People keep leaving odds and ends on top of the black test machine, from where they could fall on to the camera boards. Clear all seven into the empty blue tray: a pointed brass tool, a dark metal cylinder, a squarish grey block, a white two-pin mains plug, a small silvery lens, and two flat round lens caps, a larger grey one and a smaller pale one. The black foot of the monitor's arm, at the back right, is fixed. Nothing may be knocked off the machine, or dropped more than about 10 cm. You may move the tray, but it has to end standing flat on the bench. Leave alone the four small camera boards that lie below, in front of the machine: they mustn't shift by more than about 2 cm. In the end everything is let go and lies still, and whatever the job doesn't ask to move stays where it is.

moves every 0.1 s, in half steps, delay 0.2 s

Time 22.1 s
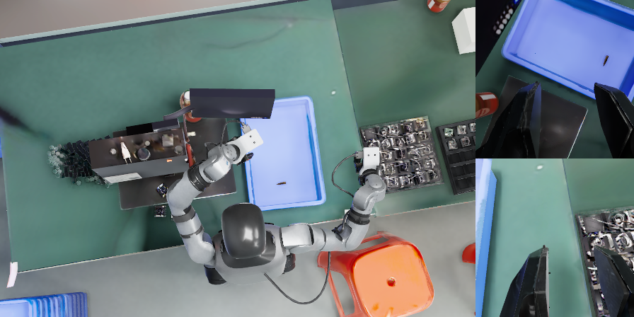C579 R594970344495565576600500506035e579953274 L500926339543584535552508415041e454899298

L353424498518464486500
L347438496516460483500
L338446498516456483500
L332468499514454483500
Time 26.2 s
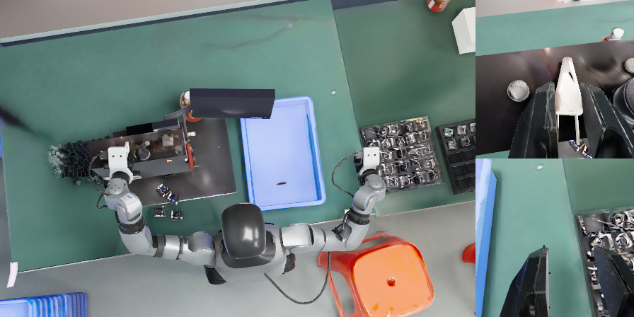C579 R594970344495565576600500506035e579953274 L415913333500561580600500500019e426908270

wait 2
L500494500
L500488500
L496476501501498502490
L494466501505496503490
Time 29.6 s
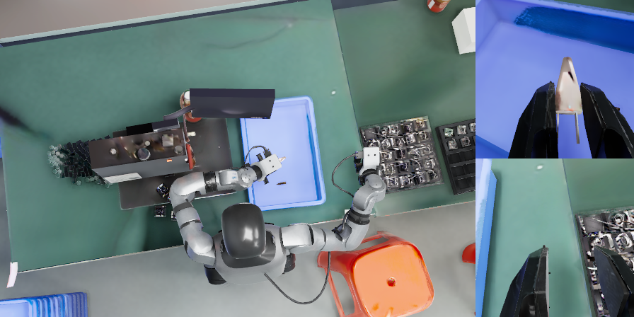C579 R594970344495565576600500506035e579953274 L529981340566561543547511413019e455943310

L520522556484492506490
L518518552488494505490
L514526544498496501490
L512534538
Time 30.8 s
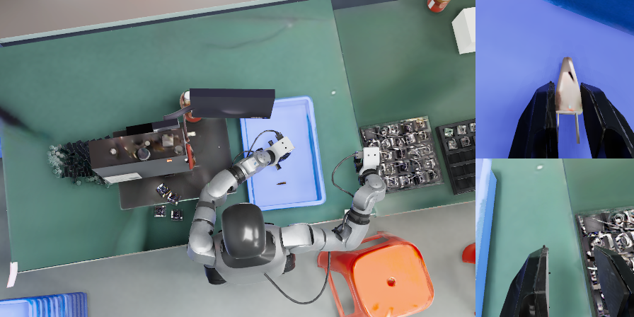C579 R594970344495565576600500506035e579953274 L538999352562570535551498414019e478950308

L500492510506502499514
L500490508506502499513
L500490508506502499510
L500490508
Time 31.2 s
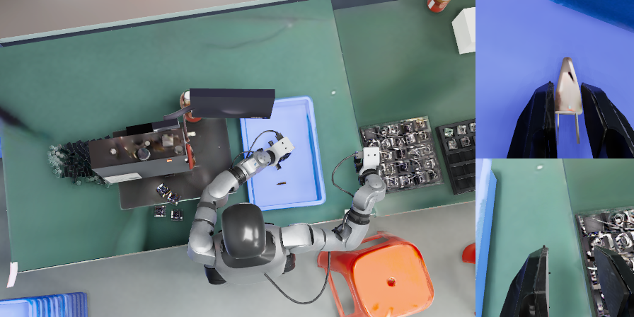C579 R594970344495565576600500506035e579953274 L538999352562570536551498414025e479951307

L500492508
L501494506
L499496504
hold
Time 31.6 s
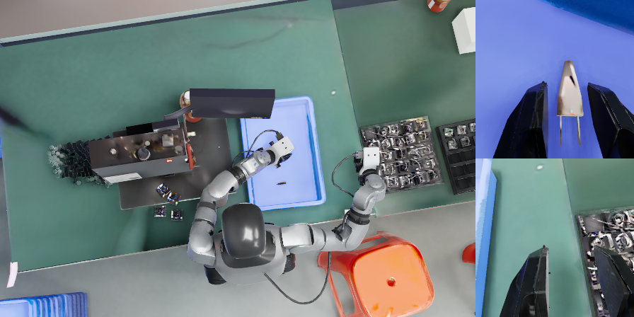C579 R594970344495565576600500506035e579953274 L538999352563569536551499414030e479951307

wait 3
L499492498
L495484497
L490462491498500501500
L491444486493500502500
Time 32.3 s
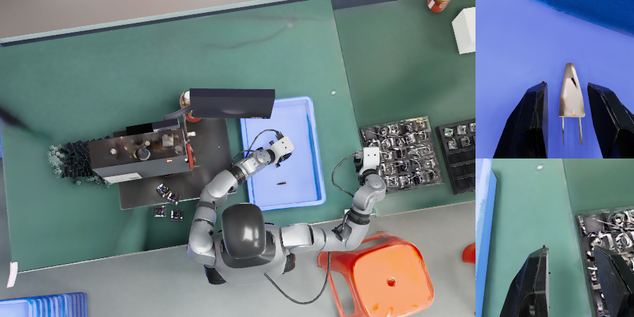C579 R594970344495565576600500506035e579953274 L538999353563568537550501413030e478949308

L499408485489500510500
L510384486486500517500
L502364484484498525506
L491362477481496526506
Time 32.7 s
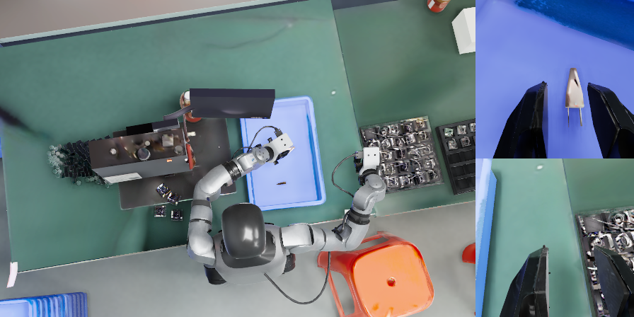C579 R594970344495565576600500506035e579953274 L536989353559572537550503413030e474941311

L464360471482496523511
L444362466484496517508
L421370461487496509511e458422486
L411376458491496504507e438430483
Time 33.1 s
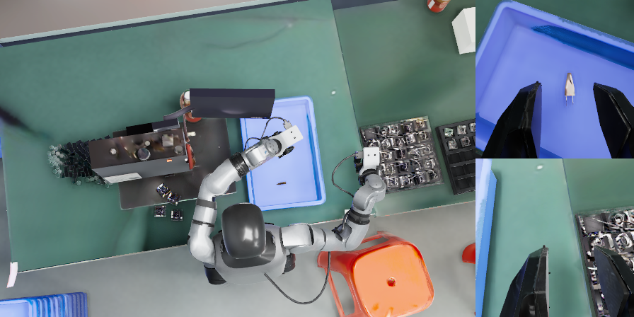C579 R594970344495565576600500506035e579953274 L534961351547581535549509413041e478920310

L394384462497496497500
L387388465501496494500
L381402463503494488500
L379408465503492486500
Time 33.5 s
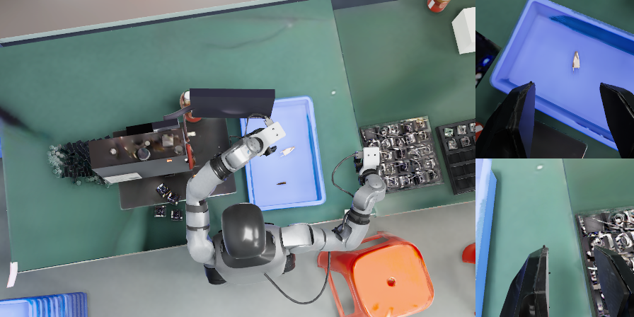C579 R594970344495565576600500506035e579953274 L516937347544582536553509416050e467907306

L370412469506484483500
L367420472510480484500
L356430474510476482500
L356440474510474484500
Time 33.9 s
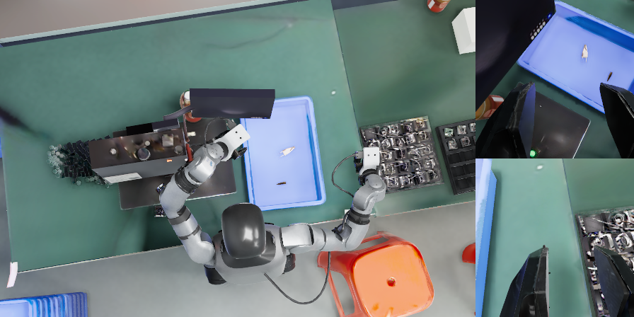C579 R594970344495565576600500506035e579953274 L493918342549575544560507421050e449900297

L349450476512472482500
L345462479511470480500
L338476482511468480500
L337486484513468480500
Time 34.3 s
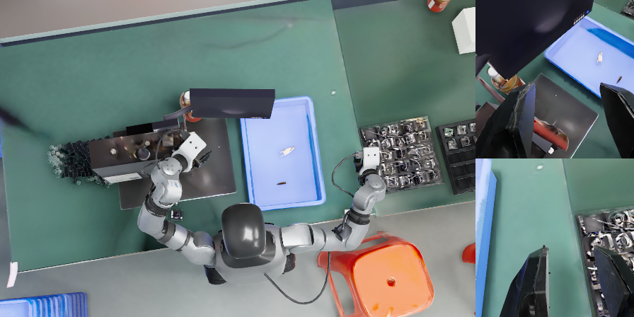C579 R594970344495565576600500506035e579953274 L467905336550563559573505432050e435900281

L343496485510468482500
L358502485510472484500
L398504488507480489500
L426506491506484493500
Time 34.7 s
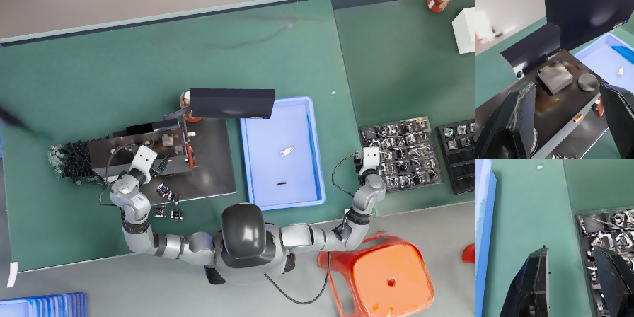C579 R594970344495565576600500506035e579953274 L439901331545550574585501447050e427906270

L464506497501492496500
L485504501
L497504503
L499506504
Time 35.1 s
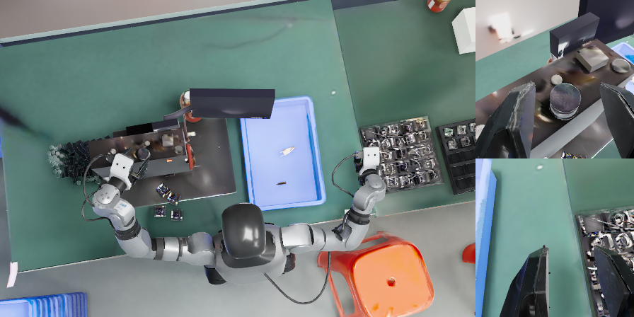C579 R594970344495565576600500506035e579953274 L427901329541544580589499455050e426909267

L501504504
L501504504
L501504504
L501504504
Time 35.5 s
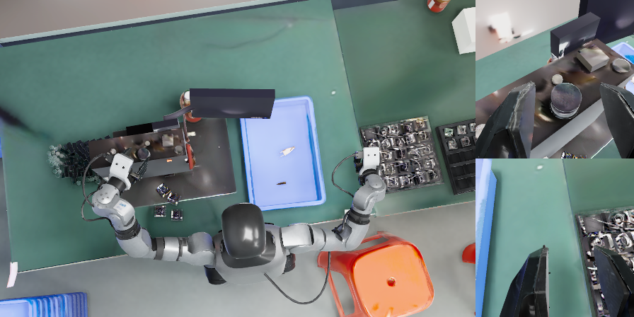C579 R594970344495565576600500506035e579953274 L427901329541544580589499455050e426909267

hold
hold
hold
hold
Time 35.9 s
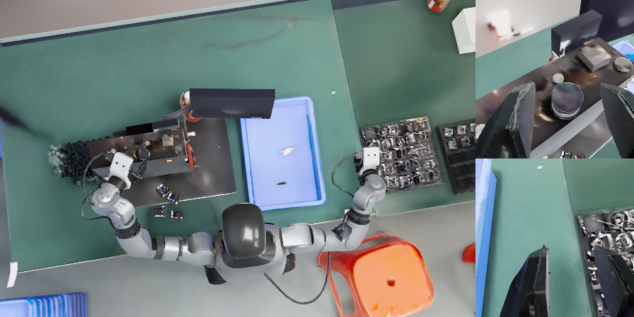C579 R594970344495565576600500506035e579953274 L427902330541545579589498455050e426909268

L505506505498500501500
L509514513493500504500
L511526513490500506500
L512534511488502505500
L507536504491502504500
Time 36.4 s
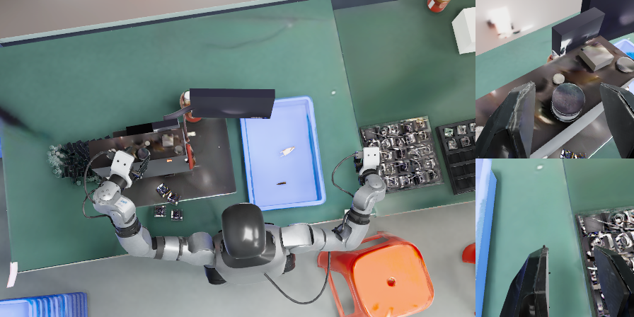C579 R594970344495565576600500506035e579953274 L428903331540548578590498455050e426909268

L502532500493500502500
L500526498
L500524498497500503500
L500514498
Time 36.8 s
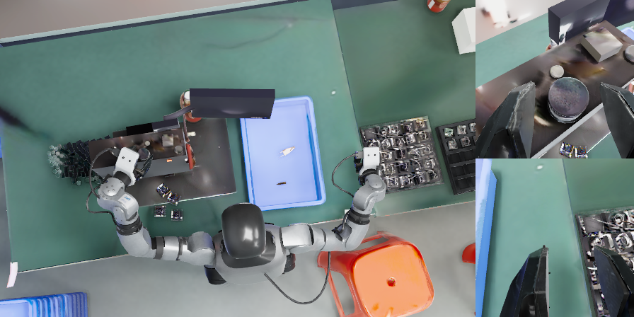C579 R594970344495565576600500506035e579953274 L429909332539553575589498455050e425910268

L500506498
L498500500500500498460
L498500500500500498460
L498500500500500498464
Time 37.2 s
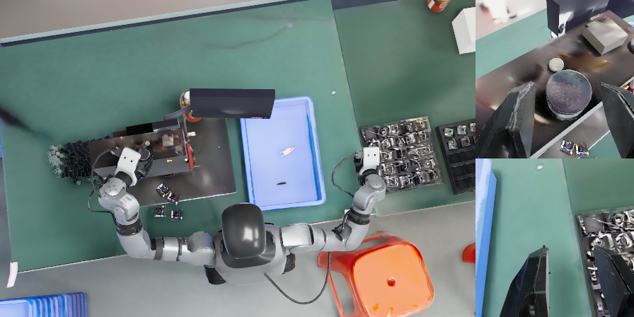C579 R594970344495565576600500506035e579953274 L429911332538555574589499455043e425911267

L500500500500500500470
L500500500500500500470
L500500500500500500470
hold
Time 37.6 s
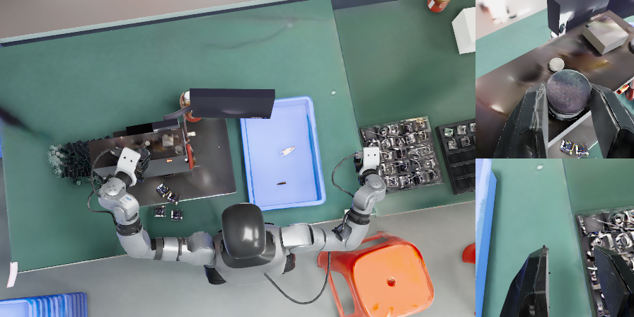C579 R594970344495565576600500506035e579953274 L429911332538554575589499455030e425911268

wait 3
L500484500505500497490
L500466500510500494490
L514450501514502495490
L528442503513506497490
L579464506501516504490
L623486511489526512490
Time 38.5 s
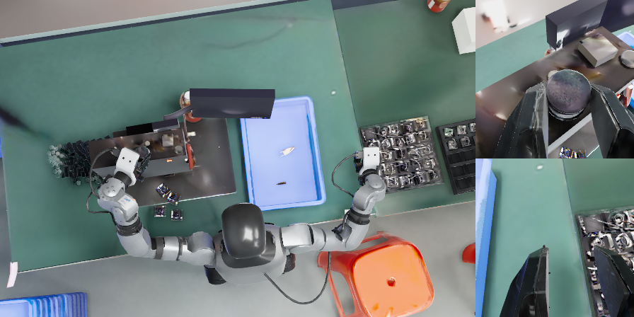C579 R594970344495565576600500506035e579953274 L430906332541550577589499454030e426909269

L656510510481532518490
L662522512479534520490
L664532510481534520490
L660538511483534519490
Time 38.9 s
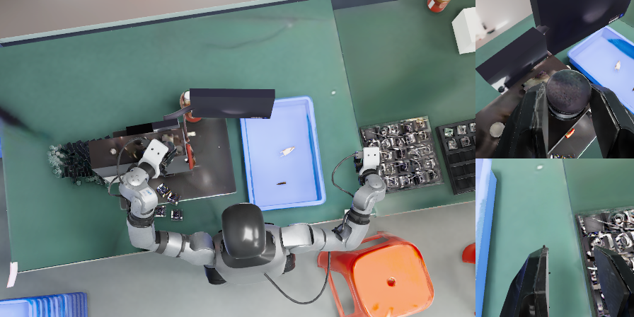C579 R594970344495565576600500506035e579953274 L452904335547558566580503440030e431903275

L652550510484532515490
L648554511485530513490
L640558509487526511490
L637560510489526510490
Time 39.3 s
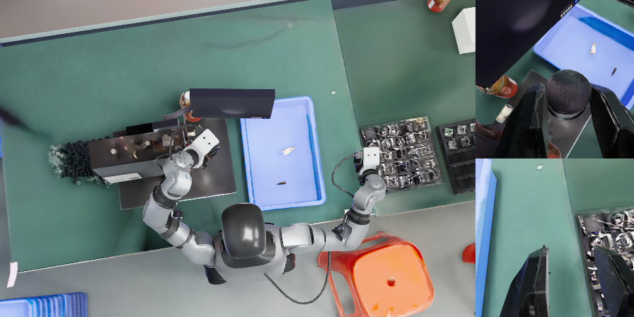C579 R594970344495565576600500506035e579953274 L481914338550573546564504424030e441899289

L634568507490524508490
L629570510492522506490
L627576504495520505490
L620582506497518505490
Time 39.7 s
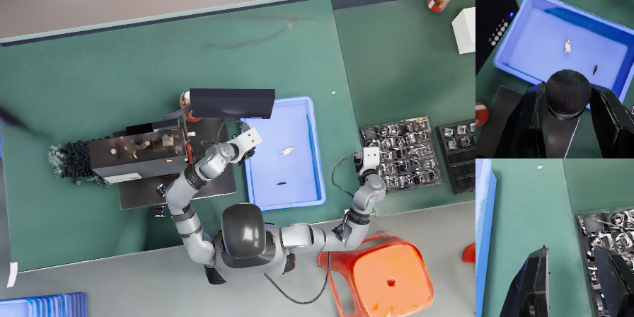C579 R594970344495565576600500506035e579953274 L507929339550582528548501412030e457902302

L611592500500516500490
L608598497502518499490
L590604495506516491490
L582612491510518486490
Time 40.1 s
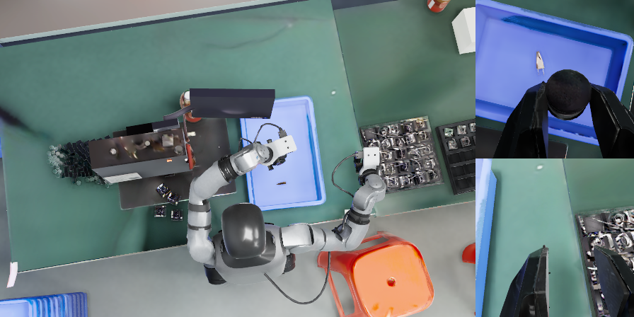C579 R594970344495565576600500506035e579953274 L531948335551585515533497406030e473911308

L562620482513518480490
L555624468516522477490
L540612462517520473490
L530596462519520472490
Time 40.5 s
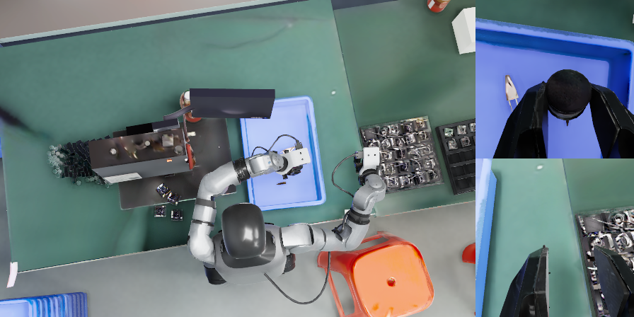C579 R594970344495565576600500506035e579953274 L544972330558581508522493403030e478928311

L524576479516514477490
L521564497514508485490
L516546512512502493490
L512534511508500494490
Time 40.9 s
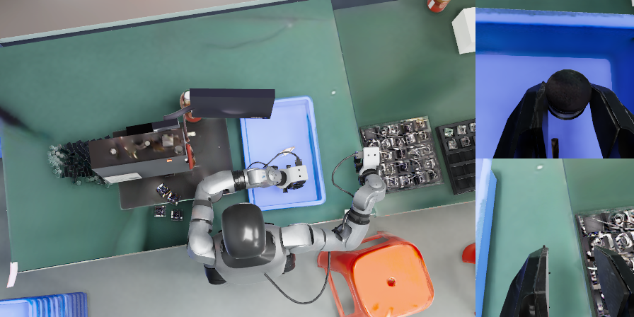C579 R594970344495565576600500506035e579953274 L549992323569572506512496401030e475945310

L507524514507500496490e509524488
L507520512505500497490
L507510514507502498490
L507504512507502498490
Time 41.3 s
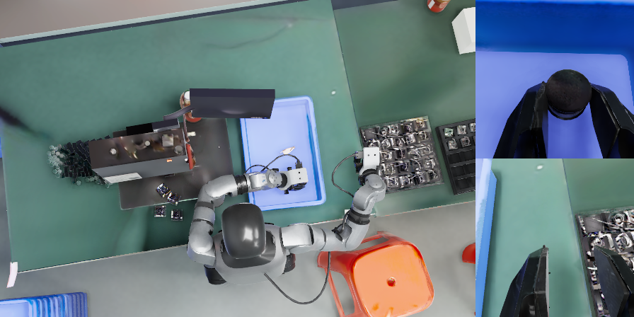C579 R594970344495565576600500506035e579953274 L550999324571570507512497401030e477951308

L504500509
L503498503
L501494502502502499514
L501494502502502499513
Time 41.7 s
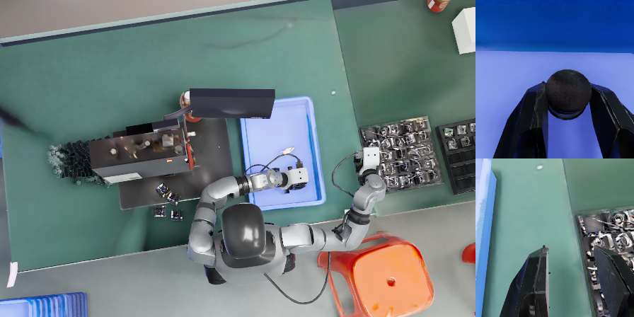C579 R594970344495565576600500506035e579953274 L551999325572569508512499401030e478953307

L501494502502502499511
L501494502
L501496502
L501496502
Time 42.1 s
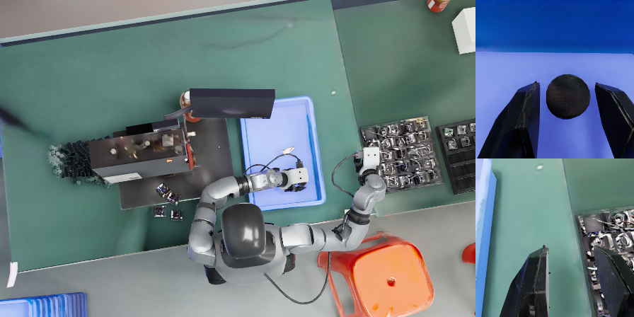C579 R594970344495565576600500506035e579953274 L551999325572569508512499401042e478953307

L501496502
L502496500
hold
hold
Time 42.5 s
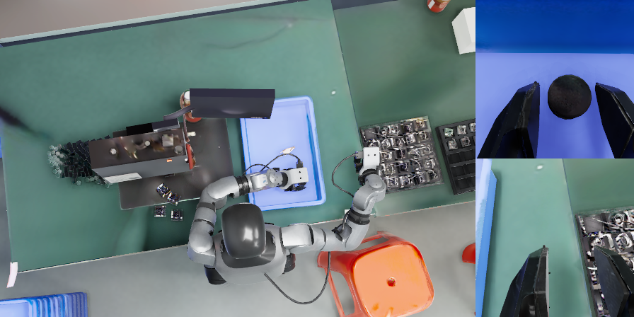C579 R594970344495565576600500506035e579953274 L551999325572569508511500401042e478952307

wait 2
L498490500
L494482499
L489464495499500504500
L484452496497498505500
L483418502495496511500
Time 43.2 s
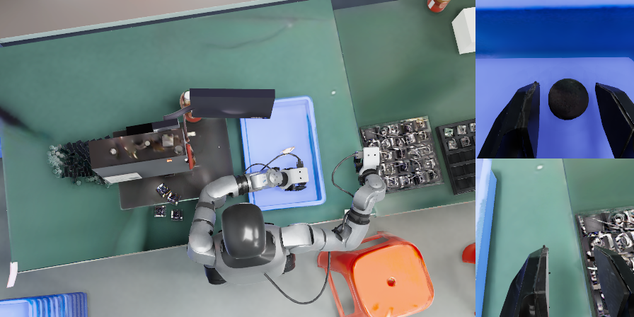C579 R594970344495565576600500506035e579953274 L551999325572569508510501401042e477950308

L479392509492492517500
L471374528491484522500
L466372539486478525500
L449370543484472523500
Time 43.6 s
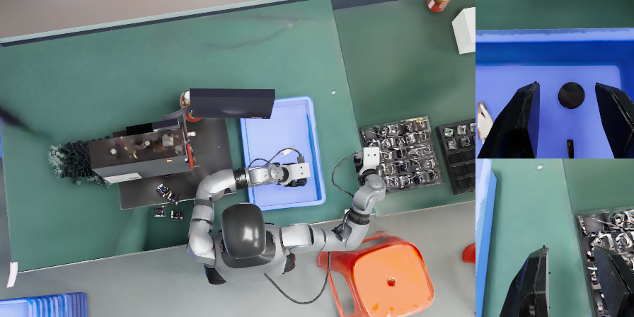C579 R594970344495565576600500506035e579953274 L549983327567574510512503401042e476939311

L433368540485470521500e508400485
L413372529487472513494e479414485
L398376529491470510494
L378382530497468503495
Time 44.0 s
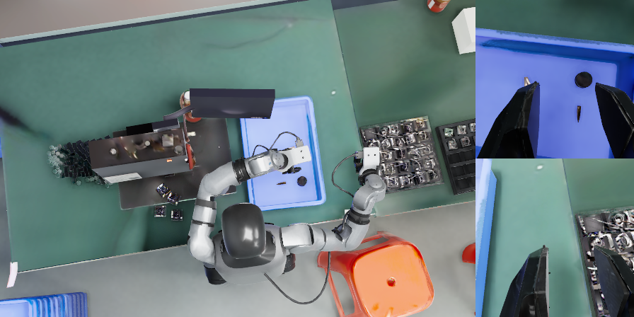C579 R594970344495565576600500506035e579953274 L541958334555582516525502403041e478920310

L377394514496472499500
L370404504499474494500
L369408498502476492500
L365416490504476491500e401454441
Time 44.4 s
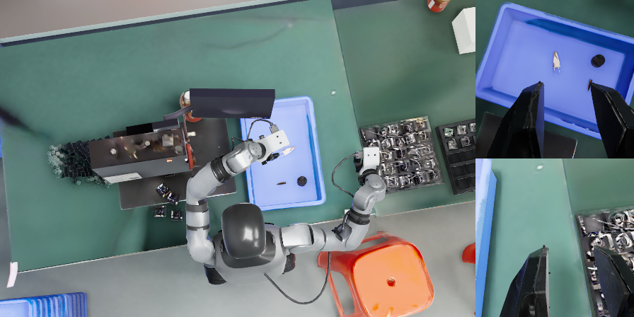C579 R594970344495565576600500506035e579953274 L520936340550583527543504410036e467907306

L363420488507472489500
L359434487507470487500
L357442486507470487500
L344446490511464488500
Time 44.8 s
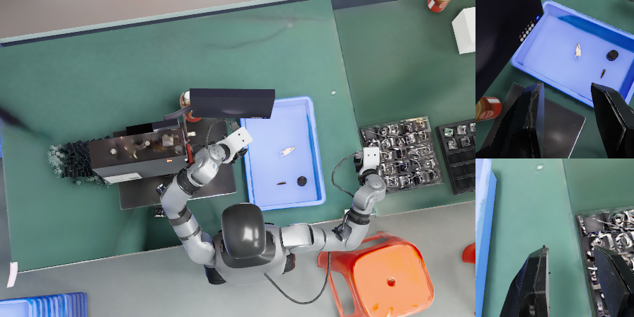C579 R594970344495565576600500506035e579953274 L495918339551576540557505418036e450899296

L341454493511462486500
L335466493512460484500
L333476495512460484500
L327488500510456486500
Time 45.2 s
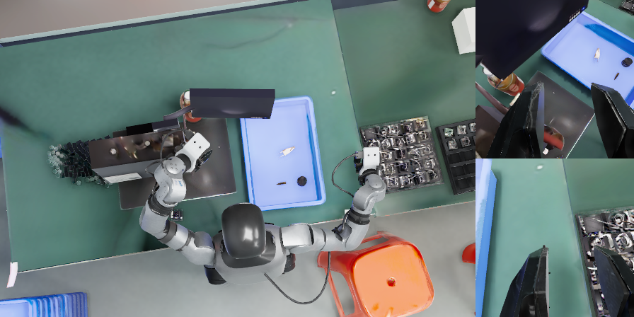C579 R594970344495565576600500506035e579953274 L469905335549566557572506431036e437898282

L324496503510456486500
L320502504511456486500
L319508502511454486500
L336512498513458489500
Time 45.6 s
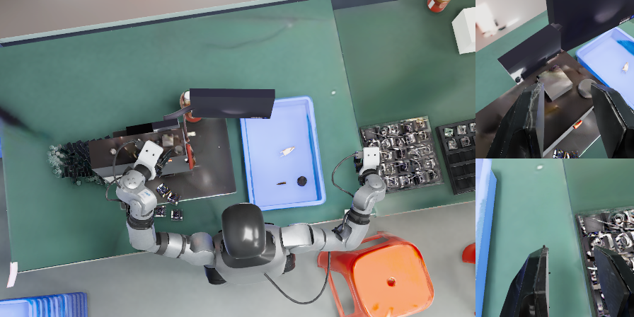C579 R594970344495565576600500506035e579953274 L440901334540555574587503451036e430903272

L352516491513462489500
L389518490508472492500
L424516492505480495500
L460514497500488498500
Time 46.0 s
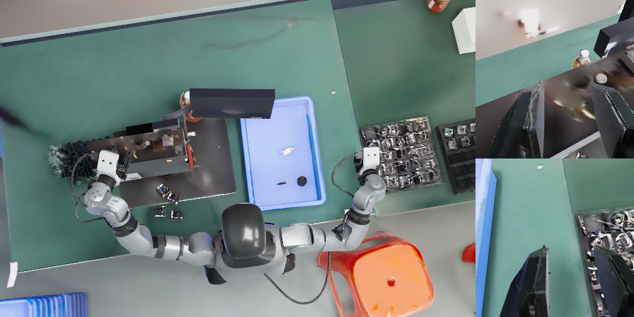C579 R594970344495565576600500506035e579953274 L413902333525544586596500472036e427907269

L479514501498494500500
L491512504
L493512502
L495510503
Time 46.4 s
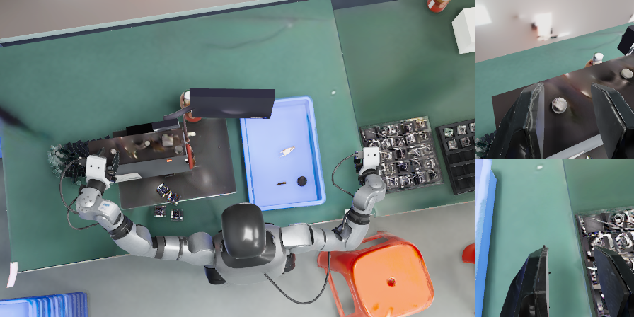C579 R594970344495565576600500506035e579953274 L407902331521541589597500478036e426908269

L497510503
L497508503
L500504502
hold
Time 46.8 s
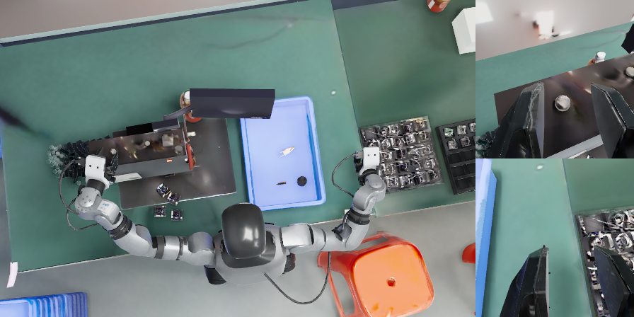C579 R594970344495565576600500506035e579953274 L406903332520541589598499479036e426908269

hold
hold
L502508507498500500500
L502516511496500499500
L503528515491500502500
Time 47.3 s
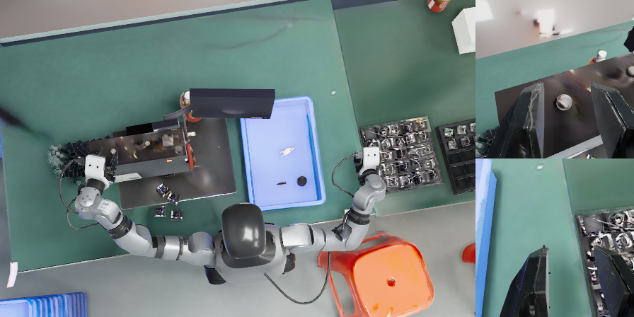C579 R594970344495565576600500506035e579953274 L406904332519542589598499479036e426908269

L503534515491500502500
L502534509491502502500
L501530502491502502500
L499522498493500502500
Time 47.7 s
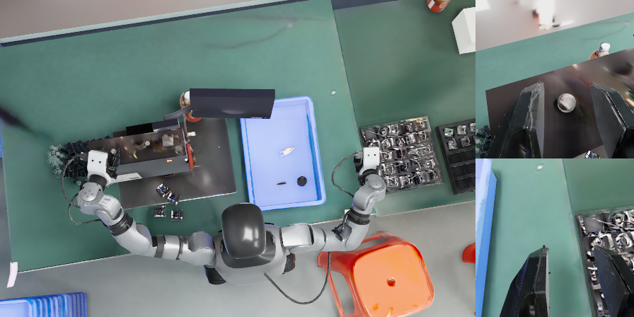C579 R594970344495565576600500506035e579953274 L406909334519547586598499479036e426909270

L499518498493500502500
L499510498
L498504500
L498502500500498500464
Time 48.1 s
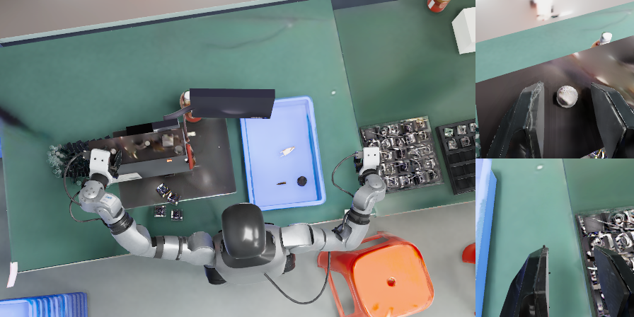C579 R594970344495565576600500506035e579953274 L406913334519551584598499478036e425910270

L496502499500498498464
L499502498500498498479
L497500497500498498486
L497502497500498498486
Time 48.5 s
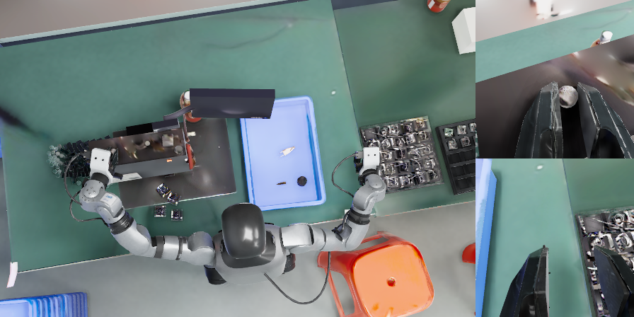C579 R594970344495565576600500506035e579953274 L407913335519552583598499478014e425910270

L497502497500498500486
hold
hold
hold
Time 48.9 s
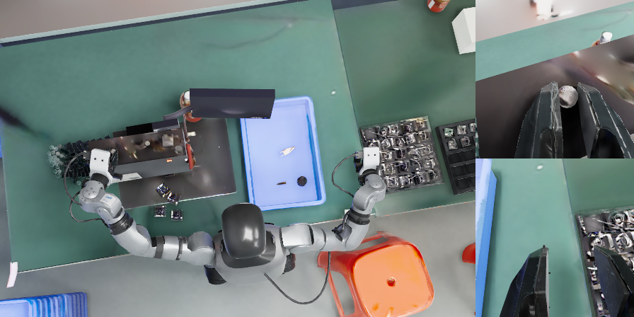C579 R594970344495565576600500506035e579953274 L406913334519551584598499478014e425910270

hold
L498488500502496499490
L498474500502494499490
L498446501506490499490
L501424502510490500490
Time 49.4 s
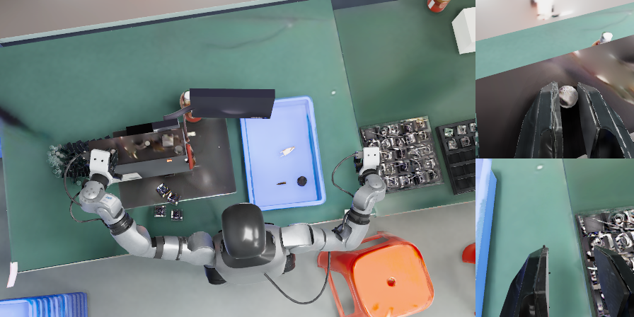C579 R594970344495565576600500506035e579953274 L406913334518551584598498480014e426910270

L546440505507506504490
L593464508504524509490
L640480507500544516490
L667482507502552519490
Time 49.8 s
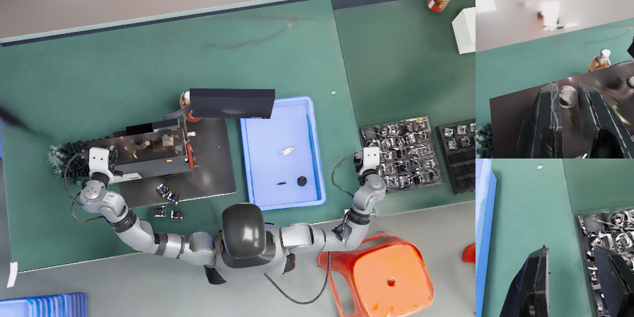C579 R594970344495565576600500506035e579953274 L410903335516548586598500482014e428905272

L673490498506554520490
L678496493507556520490
L680508485509558521490
L675516482511556521490
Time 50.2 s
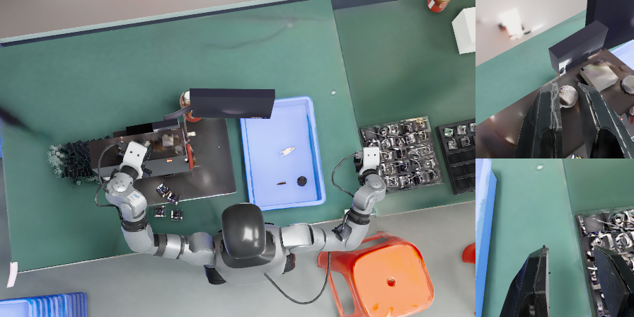C579 R594970344495565576600500506035e579953274 L436901336534551579589510455014e428905271

L674528476514556520490e502510535
L669534473516554518490e504510542
L660544468520552513490
L652550466522550511490
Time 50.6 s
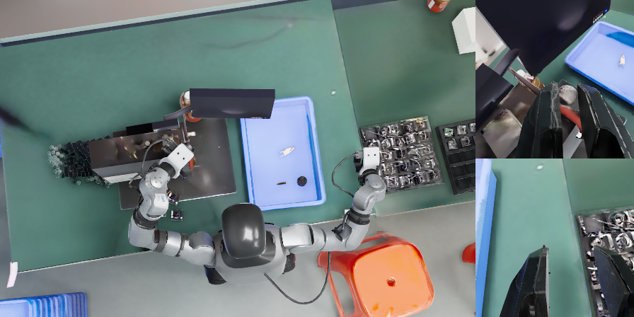C579 R594970344495565576600500506035e579953274 L465908335550555567568522430014e428906275

L633574470516544504490
L616586472512536501490
L598600476510526494490
L591610479508522492490e505556555
